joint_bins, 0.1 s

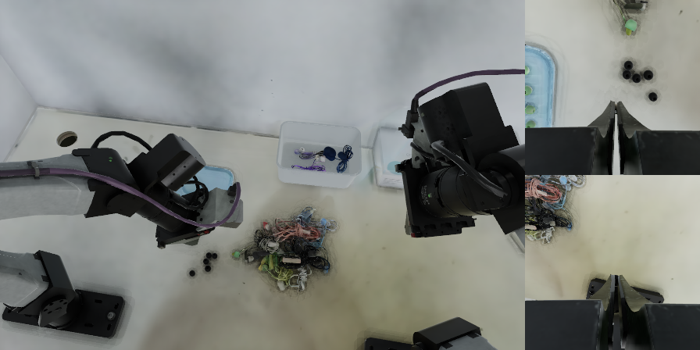R joints 27 57 65 -74 5 11, 162 -235 201, 39 11 -91, 26 -97 0, 4. L joints -47 73 37 -30 15 29, 149 110 49, 8 -47 -88, -98 -19 1, 2. Camera -107 -58 715, 53 8 -85, 16 -99 0

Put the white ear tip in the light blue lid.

128 128 128 128 128 128 0 131 131 130 130 123 118 0
